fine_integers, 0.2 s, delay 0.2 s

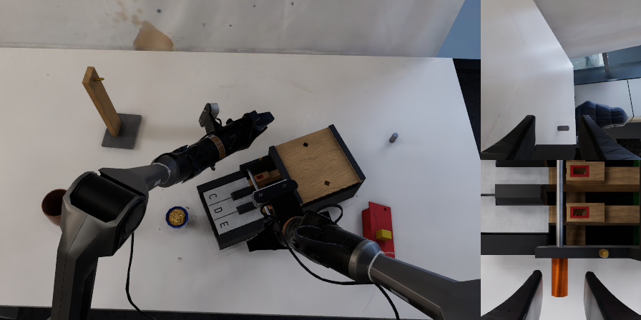R 242 -64 100, 35 15 -92, 39 -92 0, 31. L 487 -30 114, 63 -74 -24, -2 -33 94, 33. Camera -7 6 875, 46 2 -89, 3 -100 0
24194,-6410,10044,-29508,-5980,-5874,3060,48743,-3006,11390,18162,4334,6589,3325

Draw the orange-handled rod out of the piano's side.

24470,-6011,10479,-29358,-6172,-6095,2968,50108,-3986,11694,16118,4380,5190,3210
